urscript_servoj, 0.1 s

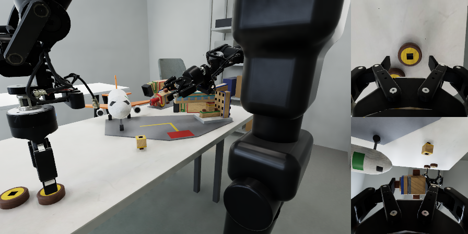R joints 52 -20 8 89 49 -5 -3, 352 72 160, 30 85 -44, -96 25 -15, 59. L joints -78 39 69 -51 129 26 -29, 308 489 40, 0 0 -100, -98 18 0, 76. Camera -131 587 296, 62 -73 -29, -77 -64 0
servoj([0.9158, -0.3454, 0.1394, 1.5553, 0.8514, -0.0812, -0.0576]) # right
rq_move(83) # right
servoj([-1.3628, 0.6754, 1.2011, -0.8863, 2.2558, 0.4482, -0.5101]) # left
rq_move(34) # left

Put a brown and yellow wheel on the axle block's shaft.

rq_move(200) # right
servoj([-1.3115, 0.6526, 1.1873, -0.8425, 2.2421, 0.4551, -0.5020]) # left
rq_move(29) # left
